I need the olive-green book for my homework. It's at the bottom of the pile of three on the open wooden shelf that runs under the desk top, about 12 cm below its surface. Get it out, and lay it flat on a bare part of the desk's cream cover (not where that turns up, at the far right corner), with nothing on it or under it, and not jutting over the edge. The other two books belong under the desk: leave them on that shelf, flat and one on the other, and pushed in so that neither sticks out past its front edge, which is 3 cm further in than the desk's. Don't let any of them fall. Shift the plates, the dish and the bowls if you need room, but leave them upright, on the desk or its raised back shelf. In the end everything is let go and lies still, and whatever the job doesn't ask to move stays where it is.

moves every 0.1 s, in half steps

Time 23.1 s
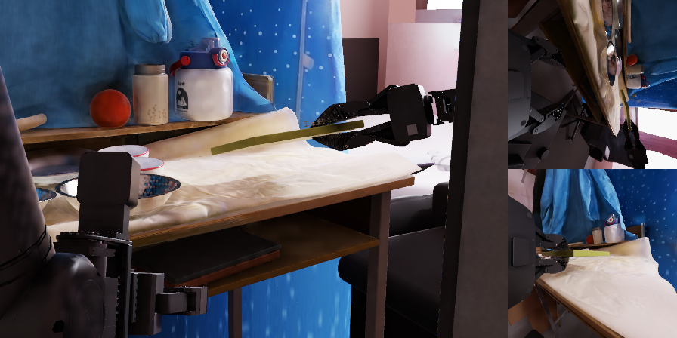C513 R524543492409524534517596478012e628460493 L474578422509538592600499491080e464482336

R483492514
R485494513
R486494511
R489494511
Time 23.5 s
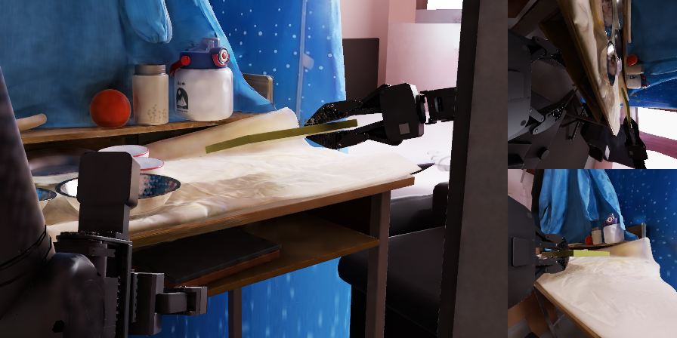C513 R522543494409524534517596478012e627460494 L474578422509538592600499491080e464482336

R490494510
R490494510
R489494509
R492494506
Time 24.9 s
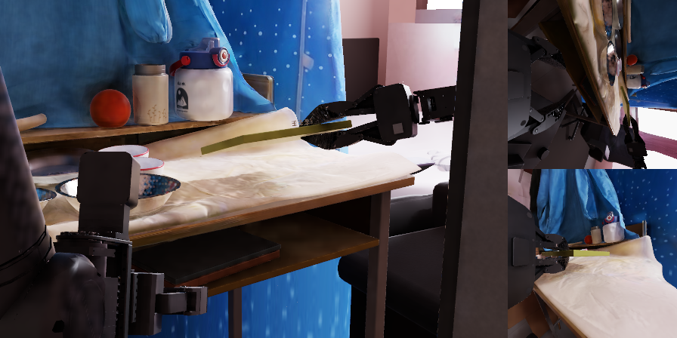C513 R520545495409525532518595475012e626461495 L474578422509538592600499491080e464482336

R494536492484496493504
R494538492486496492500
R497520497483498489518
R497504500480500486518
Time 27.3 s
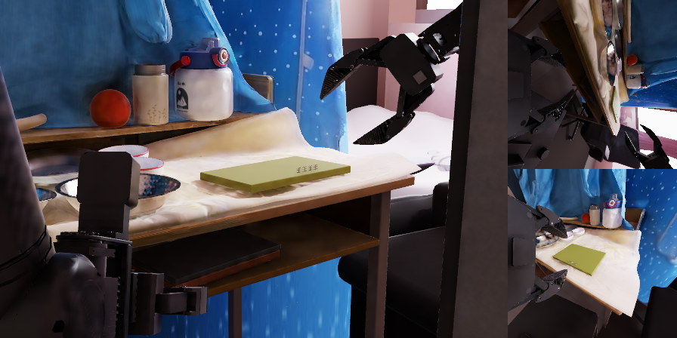C513 R532540488430563534556578472079e630451497 L474578422509538592600499491080e464482336

R506504497
R504504499
hold
hold
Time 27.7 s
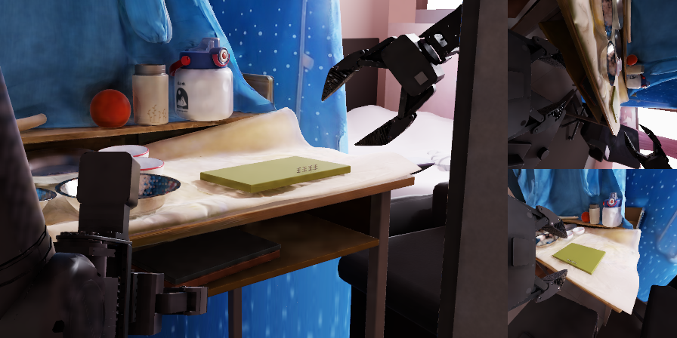C513 R532540488431564534557577471079e630451497 L474578422509538592600499491080e464482336

hold
hold
hold
hold
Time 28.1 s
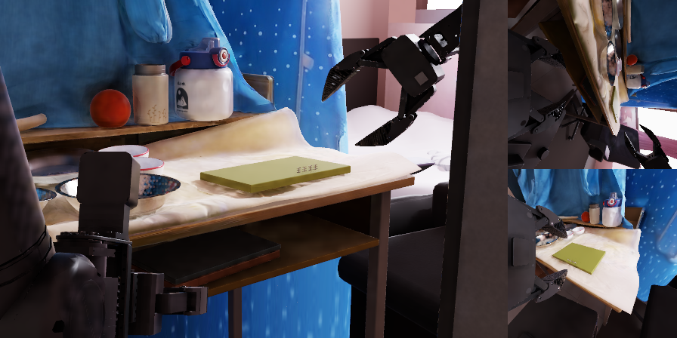C513 R532540488431564534557577471079e630451497 L474578422509538592600499491080e464482336

hold
hold
hold
hold
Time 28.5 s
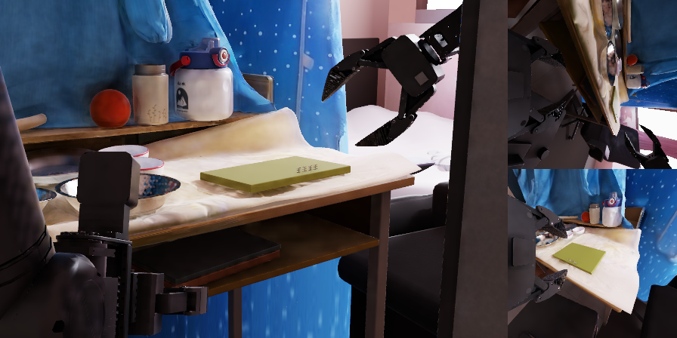C513 R532541488431564534557577471079e630451497 L474578422509538592600499491080e464482336

hold
hold
hold
hold
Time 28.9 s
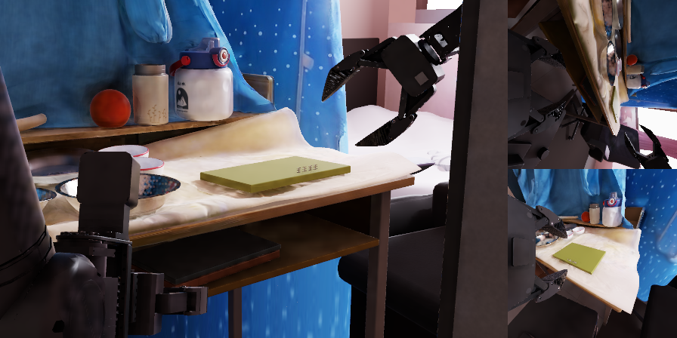C513 R532541488431564534557577471079e630451497 L474578422509538592600499491080e464482336

done
